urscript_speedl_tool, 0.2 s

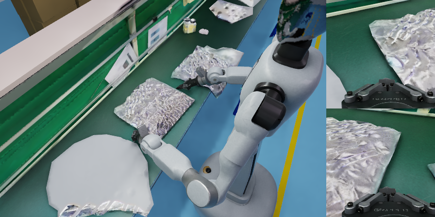R 96 1106 1106, -75 61 24, 30 -1 96, 0. L -171 1108 750, -41 61 68, 86 0 52, 0. Camera 1119, 0 77 64, 100 0 0

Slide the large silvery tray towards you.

speedl(in_tool([0.009, -0.038, 0.012, 0.00, 0.00, 0.00]), a=5) # right
rq_move(255) # right
speedl(in_tool([0.001, 0.044, 0.004, 0.04, 0.00, -0.03]), a=5) # left
rq_move(255) # left
